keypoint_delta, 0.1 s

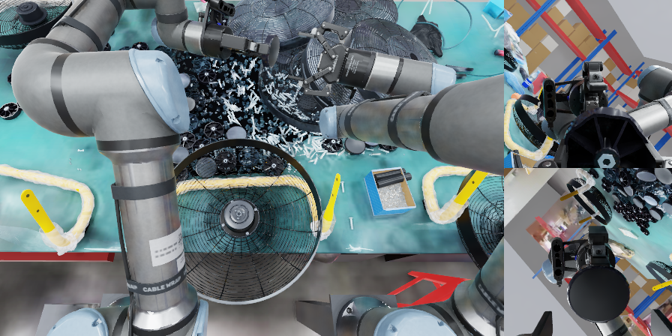R 94 436 486, -94 7 34, -20 70 -68, 87. L 45 442 505, 90 -14 -40, -38 -70 -60, 65. Camera 819, 0 91 42, 100 0 0

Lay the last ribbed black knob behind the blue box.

R494501502501496503500502496 L501500500514527524484471476
